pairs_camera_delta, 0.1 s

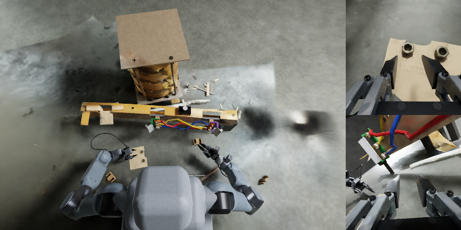R 204 227 1382, -78 -58 22, 54 -45 71, 27. L -299 307 1469, 59 6 81, 37 87 -33, 39. Camera 1546, 1 -36 -93

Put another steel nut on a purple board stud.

R: position x=+0 y=+0 z=+0 rotation rx=+0.0 ry=+0.1 rz=+0.0 grip=-1 | L: position x=+2 y=+1 z=+1 rotation rx=-0.3 ry=+0.1 rz=+0.0 grip=+1
